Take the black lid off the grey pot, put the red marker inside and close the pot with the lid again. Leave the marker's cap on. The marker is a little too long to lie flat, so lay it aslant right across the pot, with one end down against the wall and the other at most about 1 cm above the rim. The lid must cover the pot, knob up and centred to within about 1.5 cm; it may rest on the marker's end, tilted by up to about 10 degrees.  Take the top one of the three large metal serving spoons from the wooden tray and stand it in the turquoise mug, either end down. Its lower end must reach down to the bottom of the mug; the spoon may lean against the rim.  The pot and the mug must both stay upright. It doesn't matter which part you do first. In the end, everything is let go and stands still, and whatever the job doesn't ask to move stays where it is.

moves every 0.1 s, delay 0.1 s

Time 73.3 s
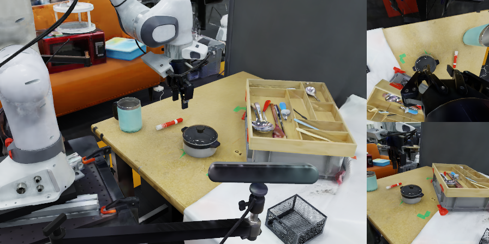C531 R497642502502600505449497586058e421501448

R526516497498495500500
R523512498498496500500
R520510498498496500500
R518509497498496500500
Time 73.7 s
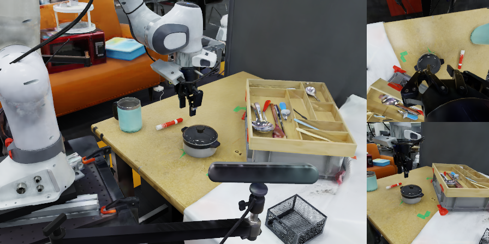C531 R502647501500600503447498585058e429504451

R517508496498497500500
R516507496498497500500
R516507496498497500500
R515506496498497500500
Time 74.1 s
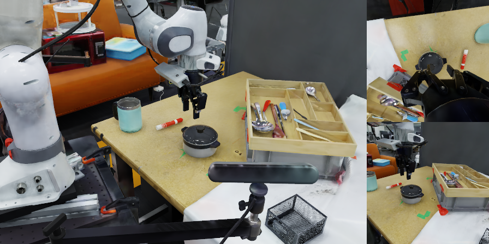C531 R505649501500600501446499584058e432505452

R514506496499497500500
R511504496499497500500
R509502497
R508500497
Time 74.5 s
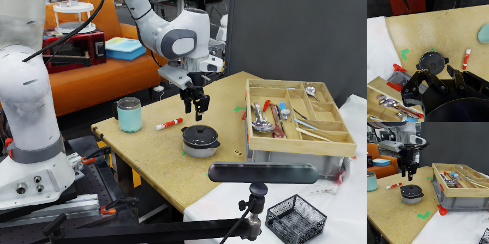C531 R506651500499600501445499584058e434506453

R508499498
R508499498
R507499498
R506500497
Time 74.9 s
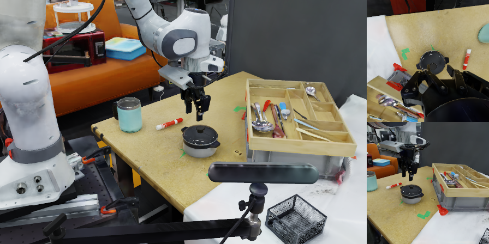C531 R507650500500600501444499583058e434506453

R504500498
R501500499
hold
hold
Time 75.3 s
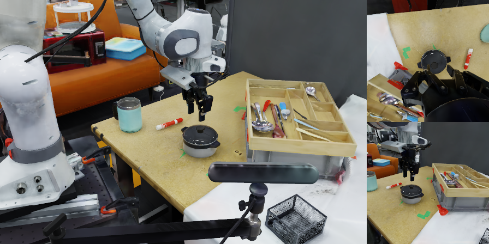C531 R508651500500600500443500582058e435506453

hold
hold
hold
hold
hold
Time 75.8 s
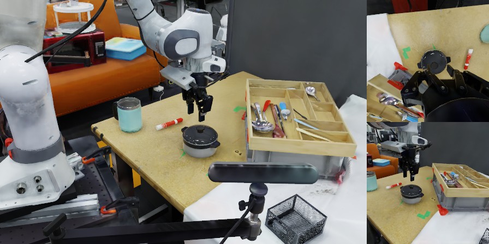C531 R508651500500600500443500582058e435507453

R502506501
R506513502
R509519502
R512524503
R513527503
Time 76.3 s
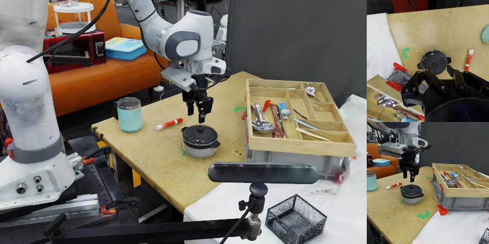C531 R509654500498600499443500582058e438508454

R514529503
R512530503
R510529503
R508521503
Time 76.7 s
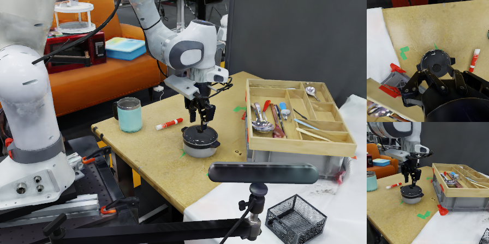C531 R510661500498600499443500582058e443512457

R507513503
R507507503501501497500
R506503502501501497500
R504502501
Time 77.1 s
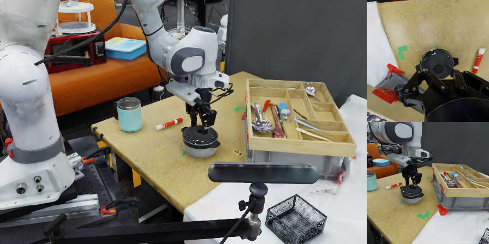C531 R512664500499600500443500582058e446514458

R501501501
R499501501500501499460
R499501501500501500460
R498501500500501500460
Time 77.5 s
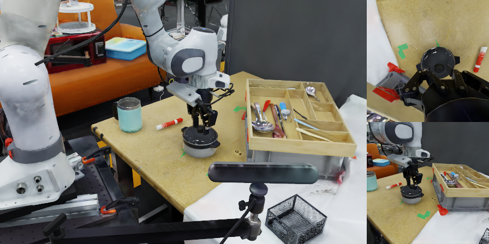C531 R513664501500600500443500582045e446514458

R499501500500501500460
R499501499500501500464
R499501499500500500468
R495486497500500500468
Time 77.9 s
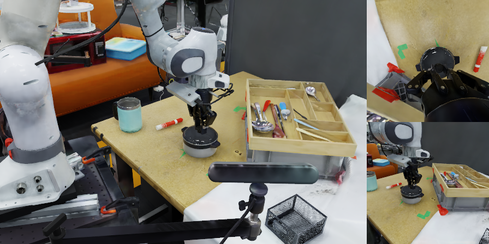C531 R513665501500600500443500582032e446514458

R492471496500500500468
R494468510
R494468524
R494474533
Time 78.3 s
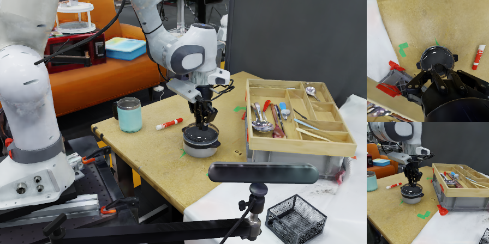C531 R513660503502600501444501583032e444513458

R497483541
R501490545
R505496547499500503490
R508501548499500503490
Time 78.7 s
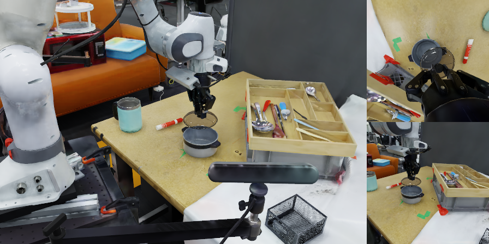C531 R513655516503600501444500583032e442513461

R510504549499500503490
R511505550498500503490
R511509549498500503490
R511513549498500503490
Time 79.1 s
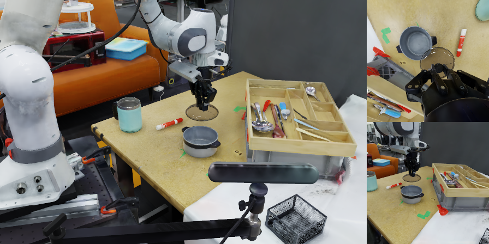C531 R516656530502600501444500583032e446518467

R511516547499500503490
R509527534499500503490
R506534522499500503490
R504537512498500503490
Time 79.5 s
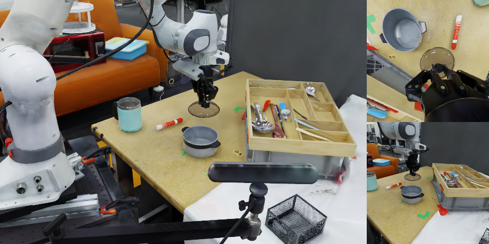C531 R518663541502600501443500582032e450526474

R504534508
R505521507
R505516507
R505512506
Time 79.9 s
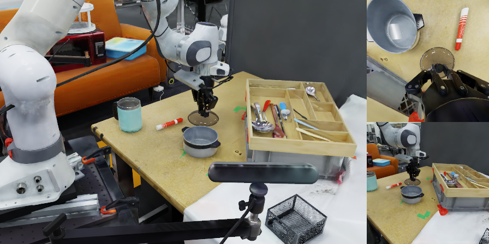C531 R518672541500600499443500582032e454532477

R504511505
R503511504
R503510504
R503510504
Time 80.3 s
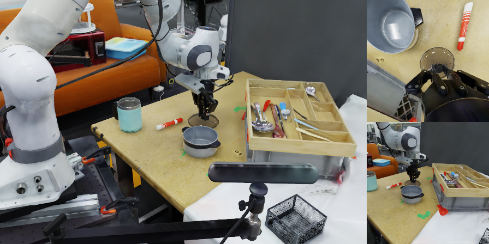C531 R518676542500600500443500582032e455534478

R503509504
R503509504
R503506503
R504503503
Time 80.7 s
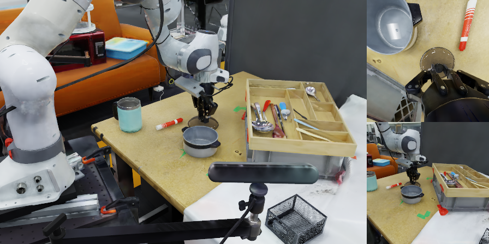C531 R518679542500600500443500582032e456536479

R504501503
R503501503
R503501503
R503501502
R502501502
hold
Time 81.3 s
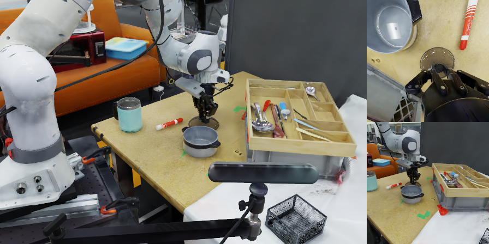C531 R519679543500600500443500582032e456537479

hold
hold
hold
hold
R499500499500500500523
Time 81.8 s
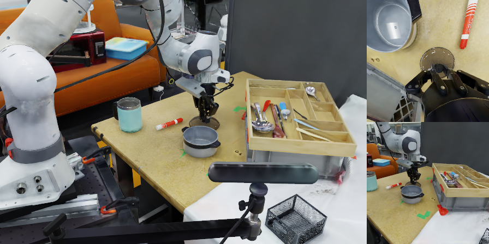C531 R519679543500600500443500582032e456537479

R499500499500500500523
R499500499500500500523
R499499500500500500516
R500498500500500500507
